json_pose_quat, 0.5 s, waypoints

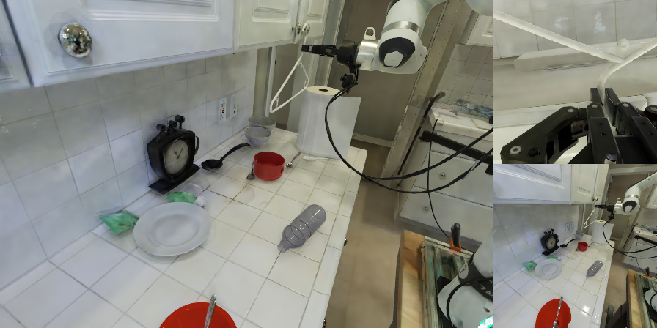R 602 -366 458, 100 4 -1, -4 99 11, 6. Camera 308 579 553, 40 -77 -50, -87 -49 6
{"arm": {"position": [0.602, -0.366, 0.458], "rotation": [0.703, 0.024, 0.709, 0.055], "gripper": 0.006}}

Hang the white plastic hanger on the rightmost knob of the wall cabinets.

{"arm": {"position": [0.606, -0.370, 0.454], "rotation": [0.703, 0.024, 0.709, 0.053], "gripper": 0.000}}
